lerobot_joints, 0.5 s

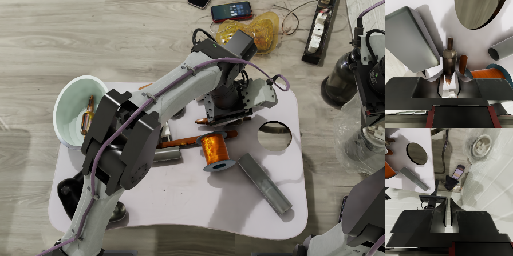R joints -19 98 98 -86 -1 -25, 270 -332 193, 7 1 -100, 12 -99 0, 6. L joints -38 134 110 -61 14 44, 344 -58 21, -7 -24 -97, -99 -12 11, 27. Camera -8 -36 833, 38 5 -92, 1 -100 -5
{"right_j1.pos": -18.8, "right_j2.pos": 98.5, "right_j3.pos": 97.9, "right_j4.pos": -85.6, "right_j5.pos": -1.4, "right_j6.pos": -25.2, "right_grip.pos": 7, "left_j1.pos": -38.1, "left_j2.pos": 133.8, "left_j3.pos": 109.9, "left_j4.pos": -60.8, "left_j5.pos": 13.7, "left_j6.pos": 43.5, "left_grip.pos": 31}

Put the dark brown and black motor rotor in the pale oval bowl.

{"right_j1.pos": -18.8, "right_j2.pos": 98.5, "right_j3.pos": 97.9, "right_j4.pos": -85.6, "right_j5.pos": -1.4, "right_j6.pos": -25.2, "right_grip.pos": 7, "left_j1.pos": -35.0, "left_j2.pos": 124.0, "left_j3.pos": 122.6, "left_j4.pos": -75.8, "left_j5.pos": 10.3, "left_j6.pos": 21.4, "left_grip.pos": 0}
